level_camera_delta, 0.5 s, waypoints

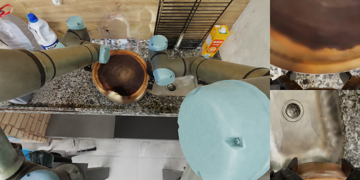R 89 722 425, 0 100 0, -25 0 -97, 88. L -269 721 549, -1 100 0, -23 0 -97, 87. Camera 745, -1 89 46, 100 1 0

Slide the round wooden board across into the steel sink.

R501498481501515500499 L527500525500515500501
